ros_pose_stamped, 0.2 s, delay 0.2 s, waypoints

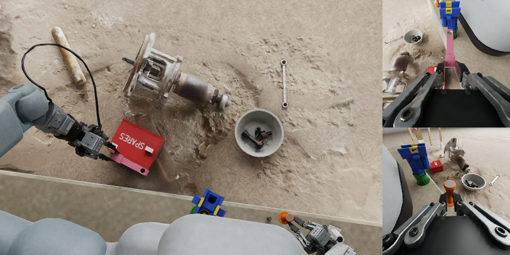R 148 -238 223, 48 71 -52, 83 -56 -1, 14. L 249 281 319, -23 -65 -73, -94 33 0, 24. Camera 100 44 1551, 21 3 -98, 14 -99 0
right_pose: {position: {x: 0.1479, y: -0.2382, z: 0.2228}, orientation: {x: -0.773, y: -0.406, z: -0.430, w: 0.230}}
right_gripper: {position: 0.0139}
left_pose: {position: {x: 0.2489, y: 0.2814, z: 0.3187}, orientation: {x: 0.536, y: -0.760, z: 0.213, w: 0.300}}
left_gripper: {position: 0.0238}

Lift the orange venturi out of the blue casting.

right_pose: {position: {x: 0.1302, y: -0.2764, z: 0.1801}, orientation: {x: -0.800, y: -0.349, z: -0.447, w: 0.196}}
right_gripper: {position: 0.0000}
left_pose: {position: {x: 0.2491, y: 0.2810, z: 0.3195}, orientation: {x: 0.537, y: -0.760, z: 0.213, w: 0.299}}
left_gripper: {position: 0.0000}
